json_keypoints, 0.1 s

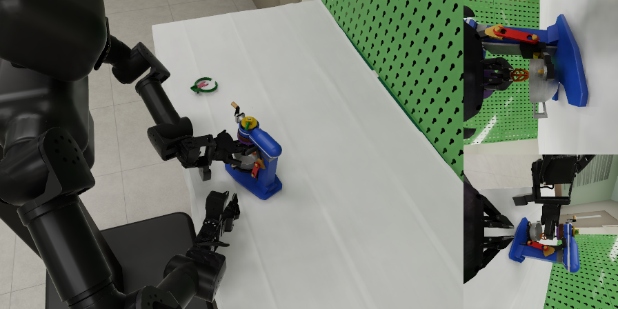R 377 -85 75, 51 80 -32, 84 -54 0, 15. L 487 59 130, 97 12 -20, -13 99 0, 17. Camera 242 -662 1050, 14 60 -79, 97 -23 0
{"right": {"points": [315.5, -180.6, 114.0, 362.0, -75.5, 75.1, 391.6, -94.5, 75.1]}, "left": {"points": [370.2, 44.5, 154.0, 484.4, 77.7, 129.6, 489.1, 41.0, 129.8]}}

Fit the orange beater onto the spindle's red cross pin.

{"right": {"points": [315.4, -180.6, 113.9, 361.6, -75.3, 75.0, 391.7, -94.7, 75.0]}, "left": {"points": [370.2, 44.2, 151.2, 485.2, 71.2, 126.7, 488.3, 47.7, 126.9]}}
